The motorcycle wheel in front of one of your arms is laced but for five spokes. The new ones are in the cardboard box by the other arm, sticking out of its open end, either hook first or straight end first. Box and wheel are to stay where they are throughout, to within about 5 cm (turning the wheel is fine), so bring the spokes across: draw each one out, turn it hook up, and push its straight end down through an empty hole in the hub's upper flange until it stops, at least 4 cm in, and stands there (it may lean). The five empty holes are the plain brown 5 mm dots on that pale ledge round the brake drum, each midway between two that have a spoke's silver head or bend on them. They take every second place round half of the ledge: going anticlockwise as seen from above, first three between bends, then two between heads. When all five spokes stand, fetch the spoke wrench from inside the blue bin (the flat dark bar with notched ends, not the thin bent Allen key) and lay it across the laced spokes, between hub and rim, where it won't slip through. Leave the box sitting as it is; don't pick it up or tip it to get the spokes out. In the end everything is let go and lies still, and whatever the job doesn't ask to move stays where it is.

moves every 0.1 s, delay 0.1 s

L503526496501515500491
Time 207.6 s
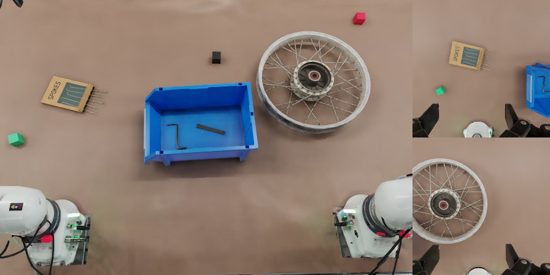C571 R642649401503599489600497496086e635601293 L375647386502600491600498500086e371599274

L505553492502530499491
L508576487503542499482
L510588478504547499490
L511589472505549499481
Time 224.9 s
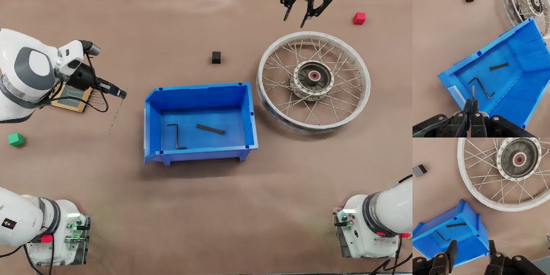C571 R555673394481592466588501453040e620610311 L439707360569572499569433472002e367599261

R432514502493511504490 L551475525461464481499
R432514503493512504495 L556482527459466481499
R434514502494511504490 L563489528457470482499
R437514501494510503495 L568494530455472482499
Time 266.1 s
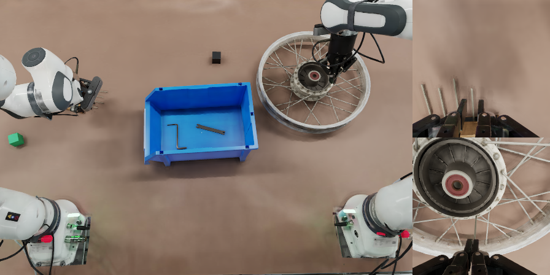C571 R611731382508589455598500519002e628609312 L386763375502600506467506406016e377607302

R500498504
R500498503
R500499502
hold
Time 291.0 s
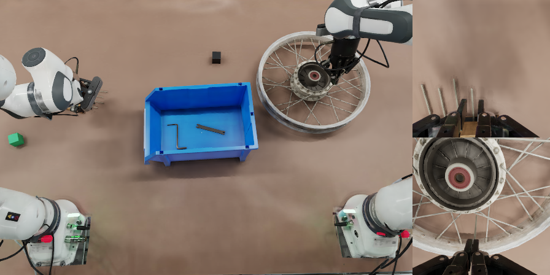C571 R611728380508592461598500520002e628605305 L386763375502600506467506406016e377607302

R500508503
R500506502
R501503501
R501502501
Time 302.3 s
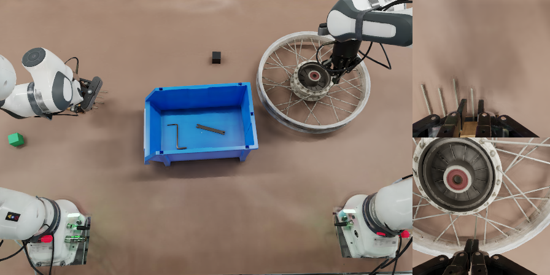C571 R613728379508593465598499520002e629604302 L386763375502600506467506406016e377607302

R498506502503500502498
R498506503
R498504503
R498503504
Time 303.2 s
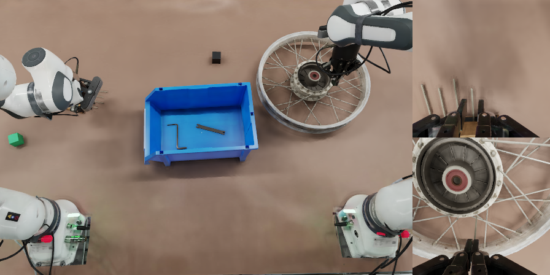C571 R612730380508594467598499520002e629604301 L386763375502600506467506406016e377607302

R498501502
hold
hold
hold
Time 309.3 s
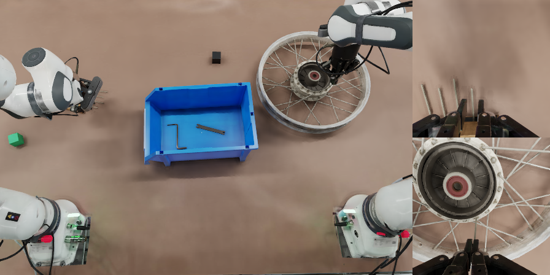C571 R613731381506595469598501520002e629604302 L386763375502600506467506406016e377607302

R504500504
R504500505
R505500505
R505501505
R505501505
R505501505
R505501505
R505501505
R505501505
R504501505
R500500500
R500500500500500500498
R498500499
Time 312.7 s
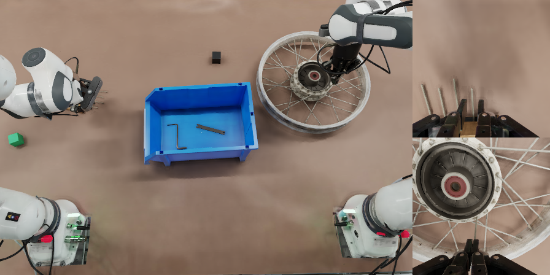C571 R613731380506594467598501520002e629604302 L386763375502600506467506406016e377607302

R496486502495501498498
R496491507497501498498
R498496509
R500499508
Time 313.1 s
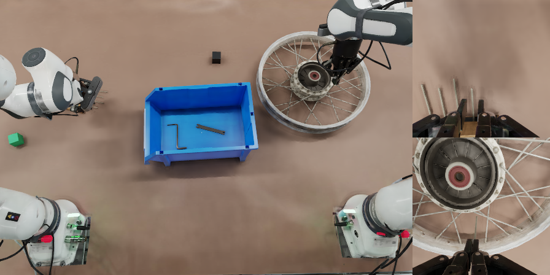C571 R612727379507592462598501521002e628604303 L386763375502600506467506406016e377607302

R501499508
R501498508
R501497508501503499498
R501497508502503499498
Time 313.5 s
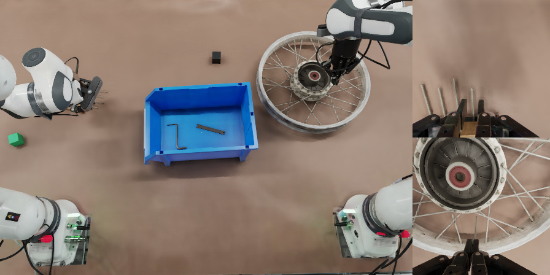C571 R612728379507592462598501521002e628605303 L386763375502600506467506406016e377607302

R501497507
R501498506
R501499505
R501499505
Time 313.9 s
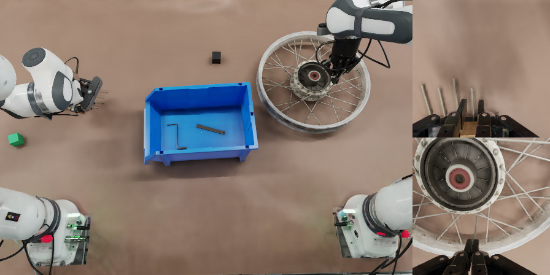C571 R612727380507592462598500520002e628605303 L386763375502600506467506406016e377607302

R501499505
R502499505
R502499505
R502499505
R502499505
R502499505
R502499504
R502500503
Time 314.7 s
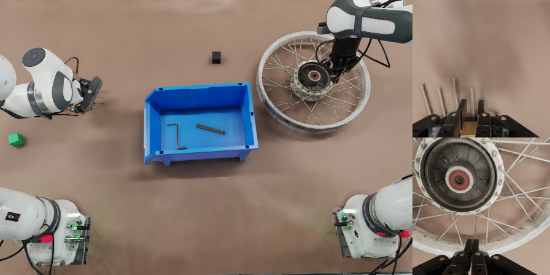C571 R612727380507592463598500519002e628605304 L386763375502600506467506406016e377607302

R501501502
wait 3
R500504501499499500498
R500507501498499499498
R500508501
R500508501
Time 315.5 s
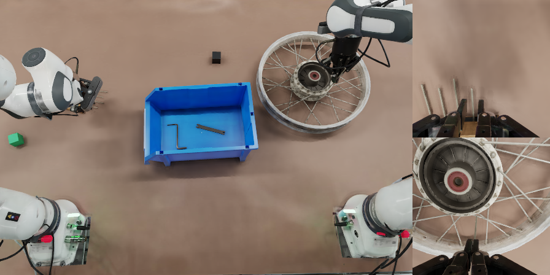C571 R612729381507592462598500518002e628605305 L386763375502600506467506406016e377607302

R500506501
R500505501
R500502501
hold
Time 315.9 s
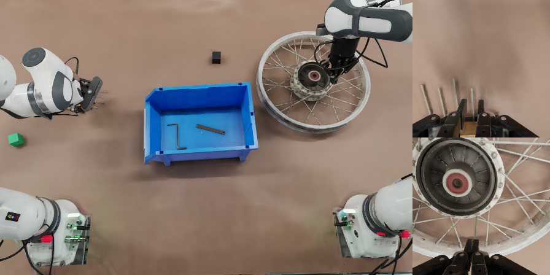C571 R612730381507592461598500518002e628606306 L386763375502600506467506406016e377607302

hold
hold
R501500501
R501502501
R500504501
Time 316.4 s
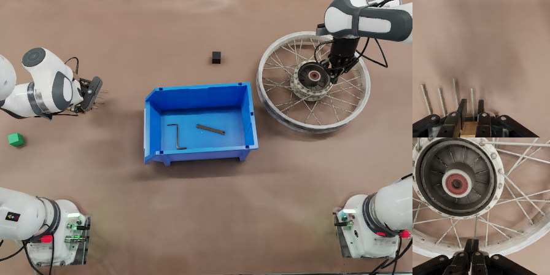C571 R612730381507592461598500519002e628606307 L386763375502600506467506406016e377607302

R500505502
R500506503
R500507504
R500507504
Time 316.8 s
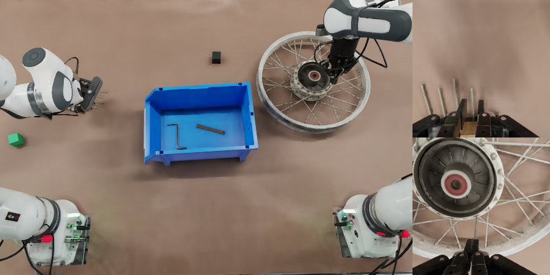C571 R612731381508592461598500519002e628607307 L386763375502600506467506406016e377607302

R499507504
R499507505
R499507505
R499506506
R499506506
R499506506
R499506506
R499506506
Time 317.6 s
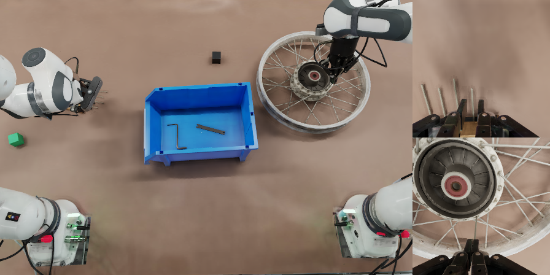C571 R612731382508592461598500519002e628607308 L386763375502600506467506406016e377607302

R499506506
R499507505
R499506504
R499506504
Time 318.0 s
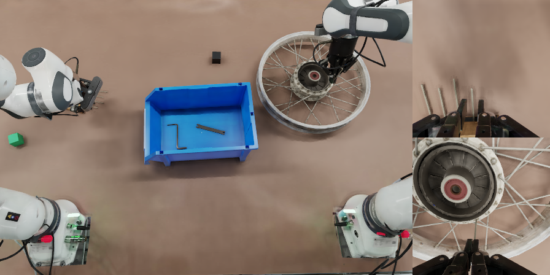C571 R612732383508591460598500519002e628608309 L386763375502600506467506406016e377607302

R499505505
R499505505
R499506505
R499506506
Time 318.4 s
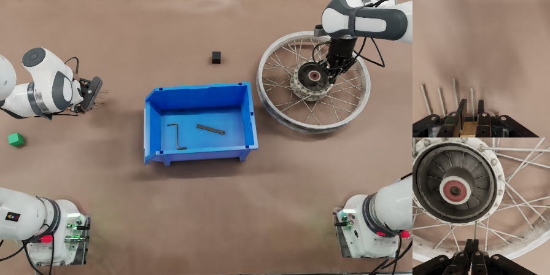C571 R612733383508591460598500519002e628608310 L386763375502600506467506406016e377607302

R499506506
R499505506
R499504506
R499503506
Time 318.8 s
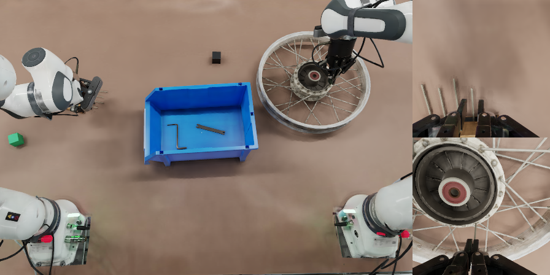C571 R612734383508591460598500519002e628608311 L386763375502600506467506406016e377607302

R499503506
R500500500500500500498
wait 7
R500501499
R500502497
R500505497
R500507497
R500509497 L501503501
R500511497 L501505501
R501511497 L501507501
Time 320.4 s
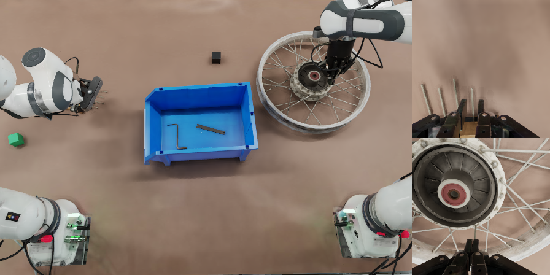C571 R612736383508591460598500519002e628609312 L386763375502600506467506406016e377607302

R501511497 L501508501
R501511497 L501509502
R501510496 L501509502
R501510496 L501510502
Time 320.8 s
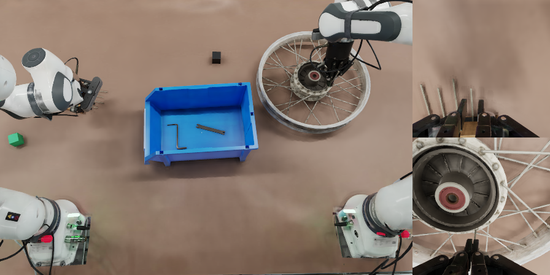C571 R612739383508591459598500519002e627610313 L385763375502600506467506406016e377607302

R501511496 L501511502
R501510496 L502511502
R501508496 L502512503
R501505496 L501513503
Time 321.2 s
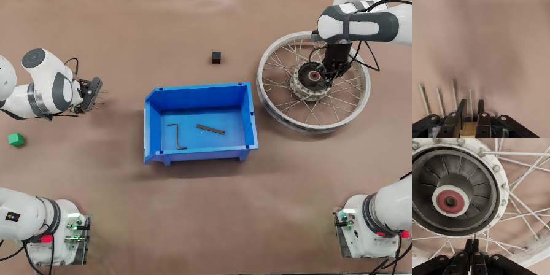C571 R612741383508591459598500519002e627611314 L385764375502600506467506406016e377607302

R501503496 L501513503
R501502496 L501514503
R501502496 L501514503
R501502496 L500515503
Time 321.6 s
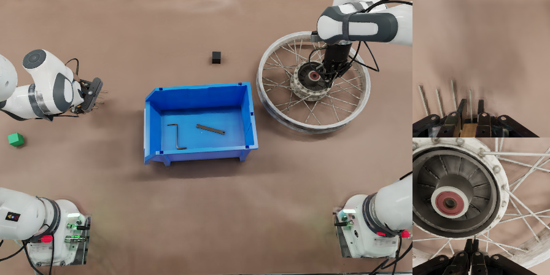C571 R612741383508591459598500519002e627611315 L386764374502600506467506406016e378607303

R501502496 L500515503
R501501496 L500515503
R501499496 L500515502
R501498496 L499515502
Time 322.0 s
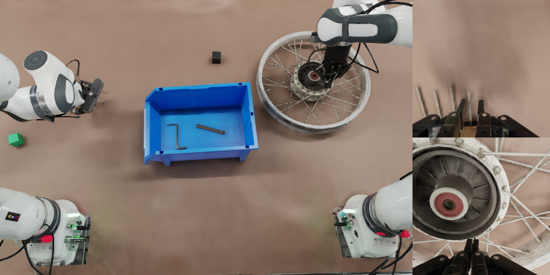C571 R612742383508591460598500519002e627611315 L386766374502600506467506406016e378608304

R501497496 L499514503
R501497496 L499513503
R501497496 L499511503
R501497496 L500511503
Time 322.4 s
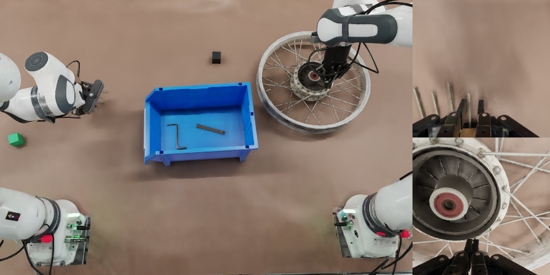C571 R612742383508591460598500519002e627611315 L386766374502600506467506406016e378608305

R501497496 L500510504
R500497497 L500510504
R500497498 L500510504
R500497498 L500510504
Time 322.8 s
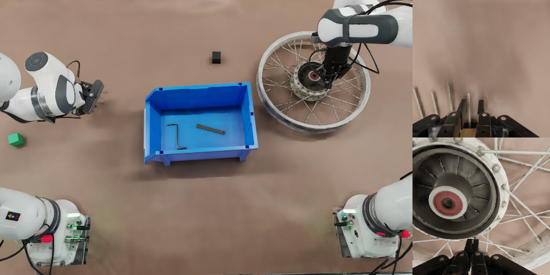C571 R612742383508591460598500519002e627610314 L386767374502600506467506406016e378608305

R500498498 L500510504
R500499498 L500510504
R500500500 L500500500
hold
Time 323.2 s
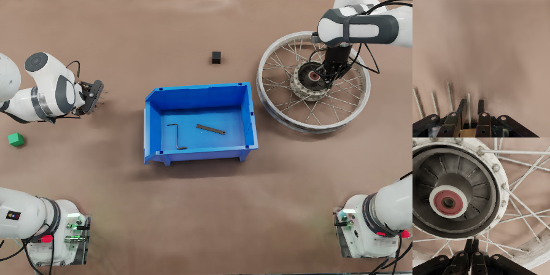C571 R612742383508591460598500519002e627610314 L386767374502600506467506406016e378608305

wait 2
R500502500 L501500502
R500503500 L501500503
R500505500 L501500503
R500506500 L501500503
R500506500500500500524 L501500503500500500484
R500506500500500500524 L501500503500500500484
R500506500500500500523 L501500503500500500484
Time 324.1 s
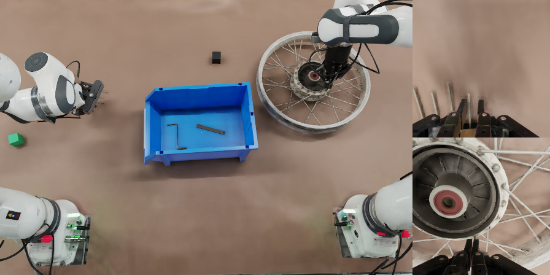C571 R613742382508591460598500519021e627610314 L386767374502600506467506406002e378608305

R500505502500500500510 L501500503
R499504503 L501500503
R499503504 L501500503
R499503504 L501500503
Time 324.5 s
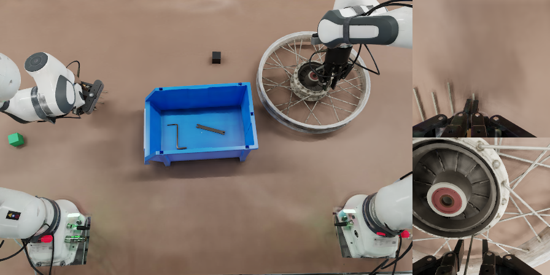C571 R613742382508591460598500519026e627610314 L386767374502600506467507406002e378608305

R499503504 L501500502
R499503504
R499503504
R499503504
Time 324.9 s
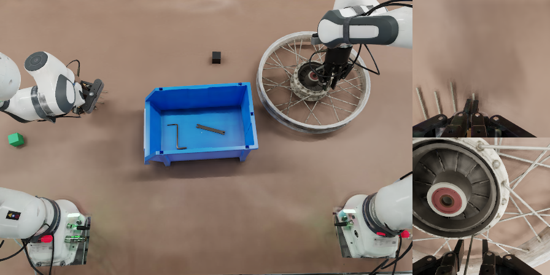C571 R613743382508591460598500519026e627610314 L386766375502600507467507406002e378608305

R499503504 L501500499
R499503503 L502499499
R499503503 L505499498499500499499
R499503502 L508499497
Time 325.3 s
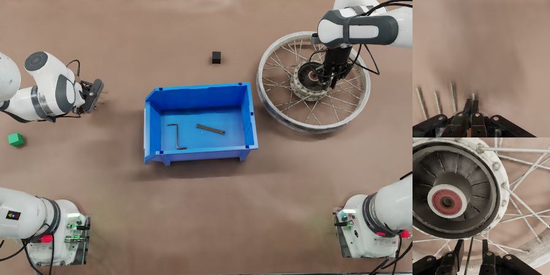C571 R613743382508591460598500519026e627610314 L386766375502600507467507406002e378608305

R499502502 L510499496
R499502502 L511499495
R499502502 L508499496
R499502502 L506499496
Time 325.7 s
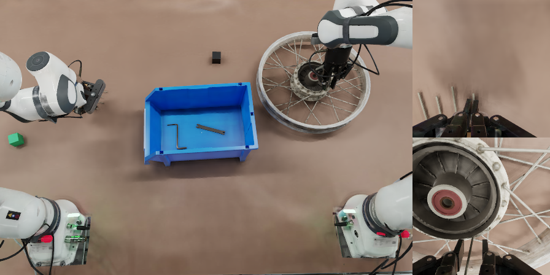C571 R612743382508591460598500519026e627610314 L388766374503600507466507406002e378608305

R499502502 L504499496
R499502502 L504499496
R499501502 L504499496
R499500502 L504499496
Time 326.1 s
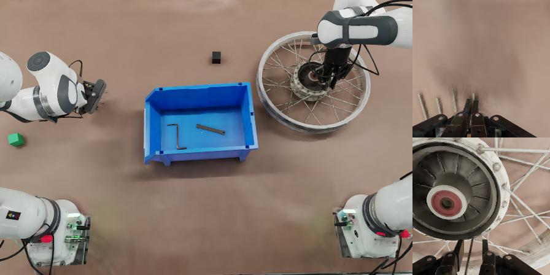C571 R612744382508591460598500519026e627611314 L388766374503600507466507406002e378608305

R500499502 L503499496
R500499502 L503499497
R500499502 L502499497
L502499497
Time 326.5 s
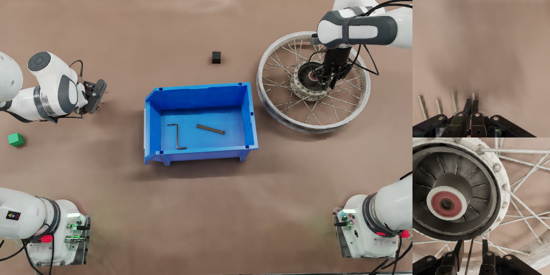C571 R612743383508591460598500519026e627611314 L389766374503600506467507406002e378608305

L501499497
L501499497
L501499497
L501499497
L501499497
L501499498
L501499498
L501499499
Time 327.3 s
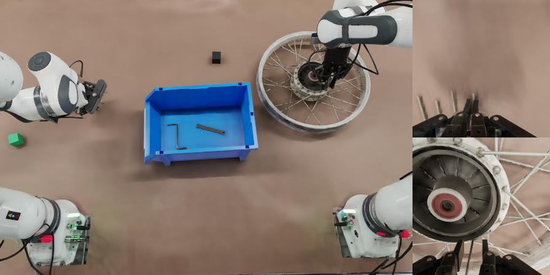C571 R612743383508591460598500519026e627611315 L389766374503600506467506406002e378608305

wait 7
L502498498500500499499
L504497497
R499491507 L510497495
R497482515 L515497494
R496470520 L519497492500500499499
R495462522 L522497490
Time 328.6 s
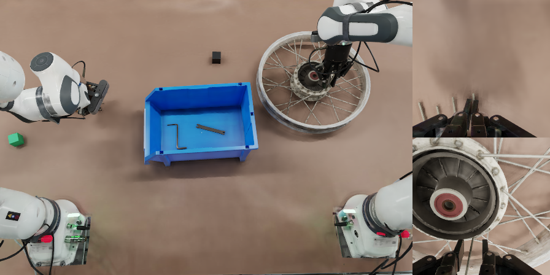C571 R612739385508591460598500519026e627611315 L393766373504600505467506406002e379608304

R496451518 L523497489
R496443514 L523497488500500499499
R492438509 L524497488
R487435505 L524497488
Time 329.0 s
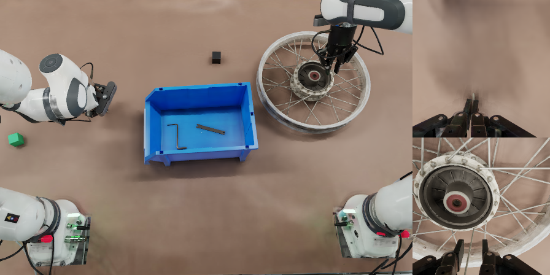C571 R611725391509591459598499519026e627610313 L401766371505600504467506406002e382608304

R469444502 L525496488
R453454499 L526496488
R436467498501504502500 L526496489
R425475497500507503500 L525496489
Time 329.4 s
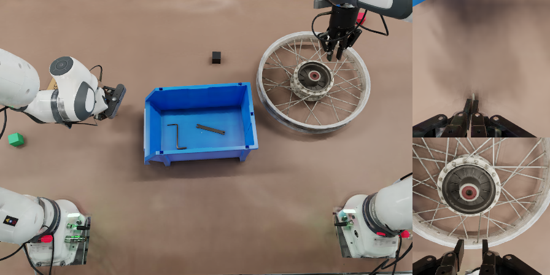C571 R602709392510591461598497519026e626609311 L410766367505600503468505405002e384608303

R421478498498514504500 L524496490502501500499
R421480501497520504500 L523496492
R422481505496524505500 L523496493
R422482507495525505500 L523496493
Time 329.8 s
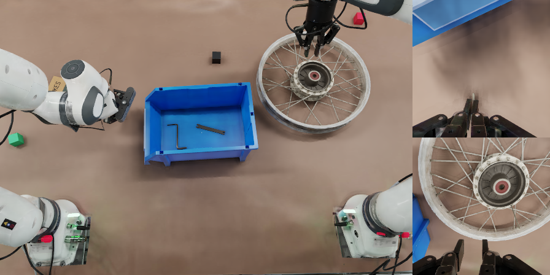C571 R579702390503591460600497502026e621610312 L418766364506600503468504405002e387608301

R421481507495526505500 L517481496501496498499
R420480507495526505500 L510466499500492497499
R419479507495526505500 L503448502497480492499
R419477506495526505500 L500434502494470488499
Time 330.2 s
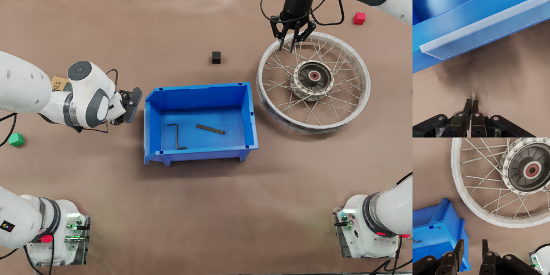C571 R557696391491590458597498475026e617614316 L424761362508600502476504403002e386606296

R419477506495526504500 L498426502491461484499
R420477506496526504500 L497425502490456482499
R425479505496524505500 L499429502487454481499
R430482504497522505500 L502435501486453481499
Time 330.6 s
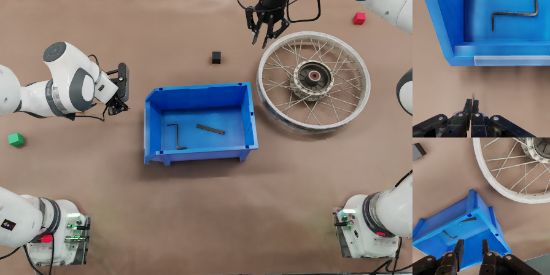C571 R535690391479589458587497451026e612617319 L426740363526596498519493402002e378601282

R442486499498516505500 L507442502483454481499
R451490494498512505500 L512447503481454481499
R466493496499507505500 L518453506479456481499
R478495499499505505500 L522455509477457480499
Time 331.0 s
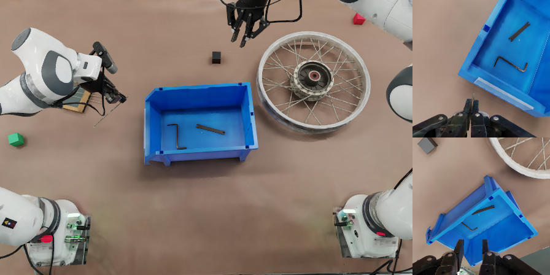C571 R522687389474588460580497440026e609619319 L431724362547588497558467426002e372599271

R486496502499503505500 L527458513475458480499
R490496504499503505500 L530461516472459480499
R490497504499503505500 L534465518470461480499
R490497504499503505500 L537468519468463480499
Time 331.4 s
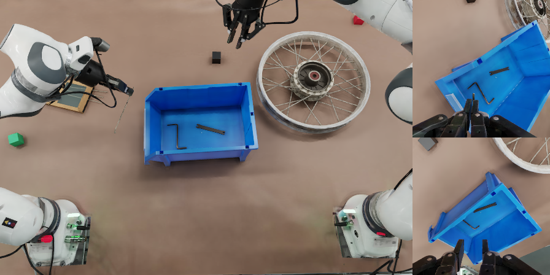C571 R521687388474588460580496439026e608619319 L442712364566575498571436469002e371599268

R490497504500502505500 L542473521465465480499
R490497504500502505500 L547478522463467481499
R491497504500502505500 L553485524461470481499
R491497504499502505500 L558491526459473482499
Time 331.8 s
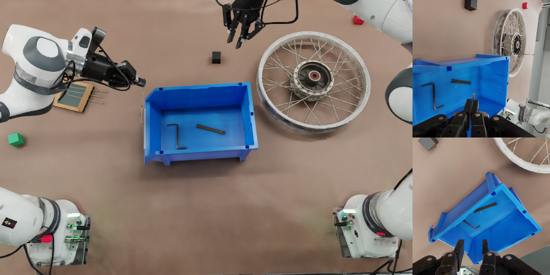C571 R521687389474588461579497439026e608619319 L456701366583556500555419520002e372599271

R491497503499502505500 L563496528457476482499
R491497503499502505500 L565499530456477482499
R491497503499502505500 L568501531455480482499
R491497503499502505500 L569504531454482481499
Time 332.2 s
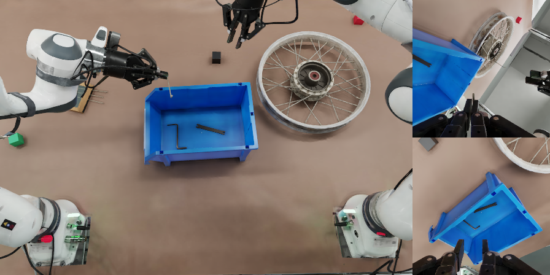C571 R521687389474588461579497439026e608619319 L476696370593536499528430566002e378601281

R491497503499502505500 L570506532453485481499
R493497504500502504500 L571508533453487481499
R496499503500501503500 L566510532456490483499
R498499502 L562512531460492485499
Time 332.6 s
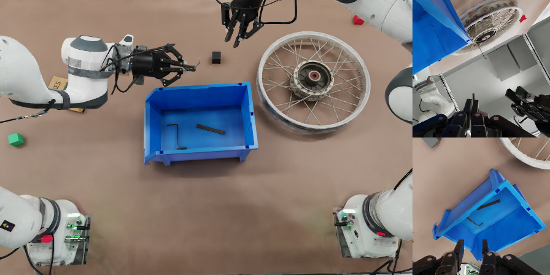C571 R519686389470587461578499438026e608619319 L497693374599514500505467594002e386605295

L551513528467494488499
L542512526473496490499
L525512522482497494499
L512511519490498497499
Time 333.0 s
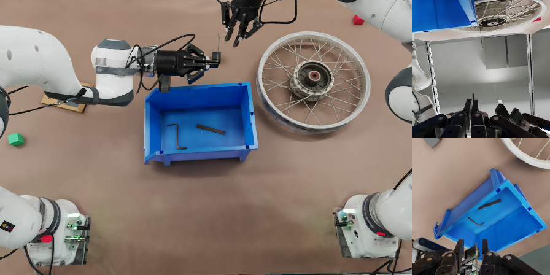C571 R519686389470587461578499437026e608619319 L512694378600501500500497600002e392611305

L503511516495498499499
L499509514498497500499
L498509513499497501499
L498509512
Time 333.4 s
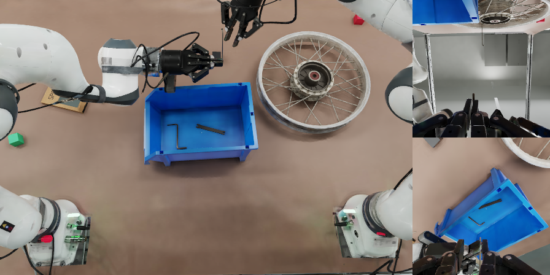C571 R519686390469587461578499437026e609619319 L513694379600500501499499600002e394613307

L498510512
L498510512
L498510511
L498510511
